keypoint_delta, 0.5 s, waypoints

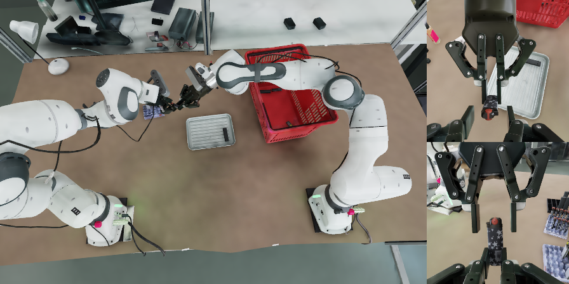R -170 931 601, -78 51 -38, -44 0 90, 19. L -200 901 585, 48 84 23, 44 0 -90, 46. Camera 1166, -1 91 41, 100 1 0

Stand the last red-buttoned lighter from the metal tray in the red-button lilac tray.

R501502500490497517507497483 L499499499481499540522499458
